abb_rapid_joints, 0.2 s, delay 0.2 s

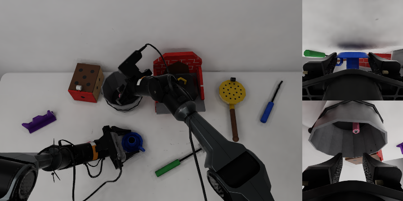R joints 33 140 -126 21 40 -30, 514 88 126, 42 54 -73, -78 63 2, 35. L joints -9 125 -46 67 -53 -17, 350 68 27, 33 -79 -51, 92 38 0, 72. Camera 143 -3 776, 44 0 -90, 0 -100 0
T_ROB_R: MoveAbsJ [32.8,140.4,-126.5,20.9,39.7,-29.9], vmax, fine, tool0;
T_ROB_R: g_MoveTo 35.3;
T_ROB_L: MoveAbsJ [-8.8,125.1,-45.8,66.6,-53.1,-17.4], vmax, fine, tool0;
T_ROB_L: g_MoveTo 71.8;

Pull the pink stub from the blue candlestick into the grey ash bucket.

T_ROB_R: MoveAbsJ [30.7,127.2,-107.5,21.1,33.2,-28.9], vmax, fine, tool0;
T_ROB_R: g_MoveTo 35.6;
T_ROB_L: MoveAbsJ [-3.2,120.6,-43.0,65.0,-50.2,-20.6], vmax, fine, tool0;
T_ROB_L: g_MoveTo 30.5;
